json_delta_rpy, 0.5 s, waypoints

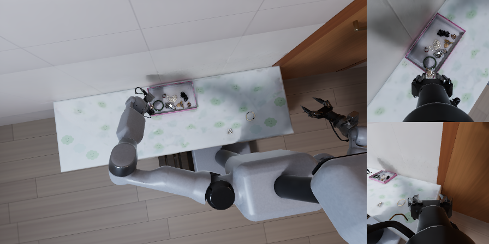R 288 -438 231, 71 33 -62, 40 -92 -3, 88. L 423 468 79, 8 -11 -99, -81 -58 0, 35. Camera 212 297 1284, 8 -2 -100, -17 -99 0

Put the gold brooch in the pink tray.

{"left": {"position": {"x": 78.2, "y": -36.1, "z": -6.3}, "rotation": {"roll": -4.2, "pitch": -3.4, "yaw": 5.9}, "grip": 0.35}}
